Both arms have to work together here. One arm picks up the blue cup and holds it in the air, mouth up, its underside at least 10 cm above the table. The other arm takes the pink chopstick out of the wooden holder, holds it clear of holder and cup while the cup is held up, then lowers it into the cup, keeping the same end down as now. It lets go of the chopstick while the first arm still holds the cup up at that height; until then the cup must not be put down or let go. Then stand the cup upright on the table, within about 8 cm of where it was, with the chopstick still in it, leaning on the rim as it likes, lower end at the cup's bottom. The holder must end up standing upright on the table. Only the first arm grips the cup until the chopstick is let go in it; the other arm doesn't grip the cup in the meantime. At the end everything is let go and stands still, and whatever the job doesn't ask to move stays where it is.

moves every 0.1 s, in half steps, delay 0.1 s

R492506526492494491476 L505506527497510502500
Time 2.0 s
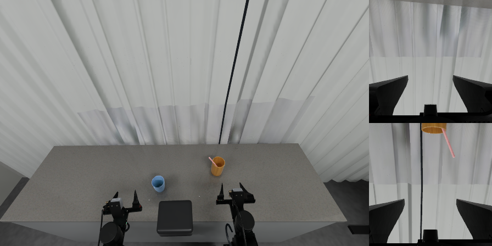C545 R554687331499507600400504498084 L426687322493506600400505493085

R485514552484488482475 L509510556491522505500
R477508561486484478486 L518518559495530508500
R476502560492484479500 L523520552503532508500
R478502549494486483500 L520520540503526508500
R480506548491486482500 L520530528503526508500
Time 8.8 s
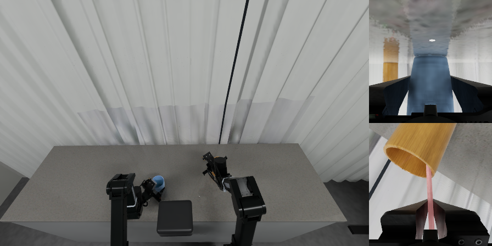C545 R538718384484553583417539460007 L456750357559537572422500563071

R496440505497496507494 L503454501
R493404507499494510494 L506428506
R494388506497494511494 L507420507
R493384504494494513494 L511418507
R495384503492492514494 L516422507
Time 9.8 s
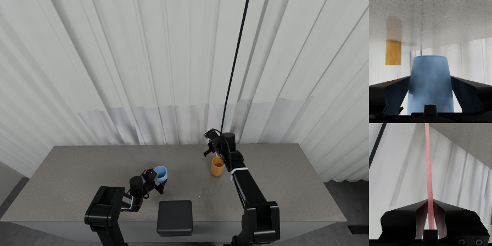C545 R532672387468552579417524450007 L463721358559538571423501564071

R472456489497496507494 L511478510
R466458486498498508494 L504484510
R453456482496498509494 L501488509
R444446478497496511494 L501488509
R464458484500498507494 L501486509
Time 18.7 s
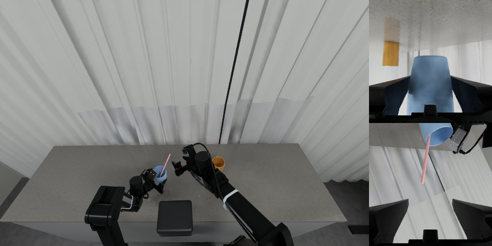C545 R488668353429540558430463439071 L461724358557539572421502562071

L484538493504504500490
L489538497506504501490
L492548498506504501490
L491544494
R502496499 L496534498
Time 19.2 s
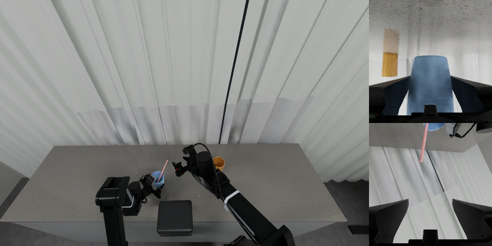C545 R489668352429541557430463439071 L456737357557540572421502562071

L500532500504504500490
L500534496
L500528496
L501518497
L502514496
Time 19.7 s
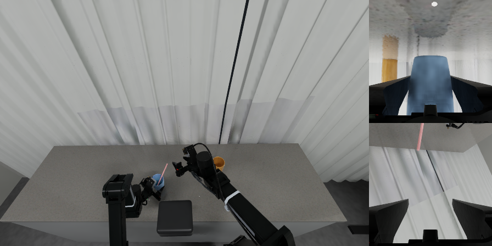C545 R489668352429540557430463439071 L455745357558539572422501562071

L502514496
L503516493
L501516494
L501516494
L501514494
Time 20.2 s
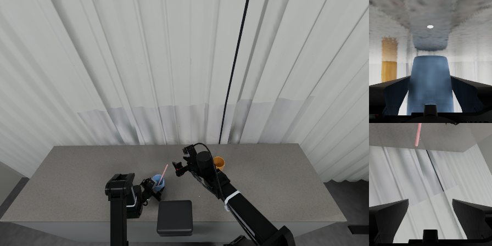C545 R489667352429540557430463439071 L455749357558538572422500562071

L504506495
L504502495
L504500495
L503502493
L503502493
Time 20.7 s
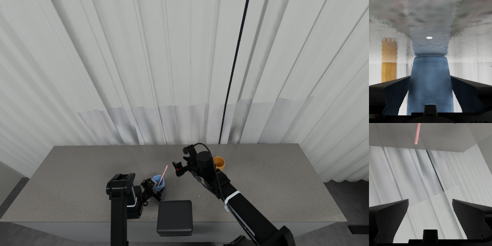C545 R489667352429540557430463439071 L455750357558538573422500562071

L504502495
L502500496
hold
hold
hold
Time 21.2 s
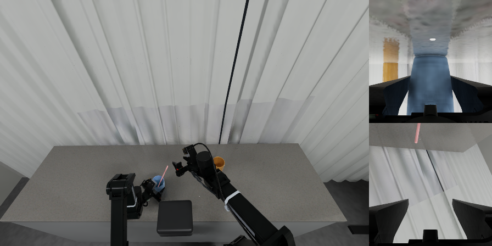C545 R489667352429540557430463439071 L456750357558538572422500563071

hold
L500500500500500500515
L500500500500500500515
L500500500500500500511
hold
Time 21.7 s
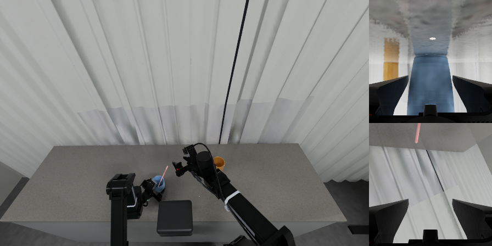C545 R489667352429540557430463439071 L456750357559537572423500563084

hold
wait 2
L484492482
L469480465
L457464454
L456454447
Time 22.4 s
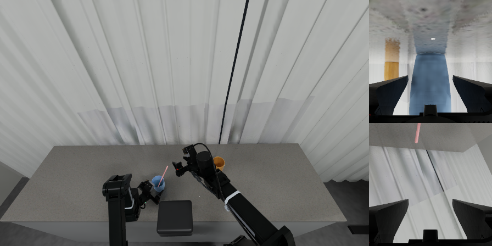C545 R489667352429540557430463439071 L452747352558538572422501563085

L461444449
L468438452
L478436464
L485440472
L497468483494502499500
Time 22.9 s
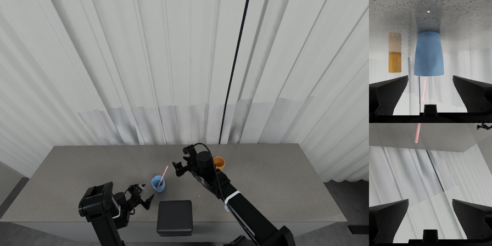C545 R489667352429540557430463439071 L443732342558537573422499562085

L501494490493502497500
L501506494
hold
hold
hold
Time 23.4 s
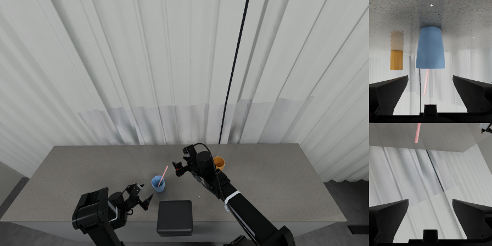C545 R489667352429540557430463439071 L442729340559538572422501563085

hold
hold
hold
hold
hold
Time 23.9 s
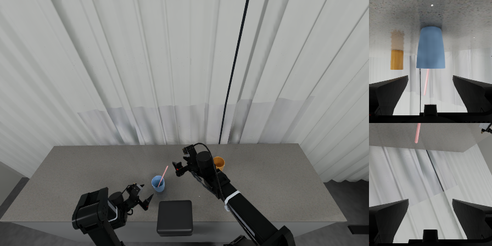C545 R489667352429540557430463439071 L442729340559538571423501563085

hold
hold
hold
hold
hold
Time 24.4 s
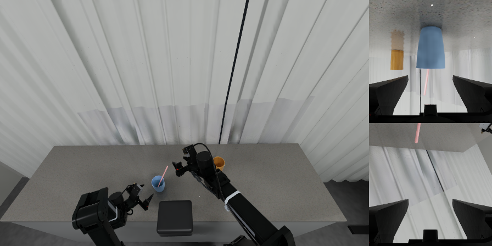C545 R489667352429540557430463439071 L442729340559538571423501563085

done
